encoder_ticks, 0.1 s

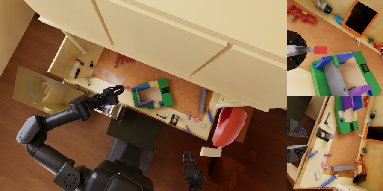R joints -39 -149 76 -161 -86 -8 3, 275 -314 203, 71 28 -65, 36 -93 0, 18. L joints -83 81 -90 -127 43 36 -9, 512 250 132, 67 -36 -65, -74 -44 -51, 12. Camera 413 46 1126, 11 4 -99, 38 -93 0
1604,348,2909,213,1068,1953,2079,18,1100,2974,1020,606,2538,2453,1950,12

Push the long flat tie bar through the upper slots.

1604,348,2909,213,1068,1953,2079,19,1105,2975,1012,589,2504,2433,1950,0
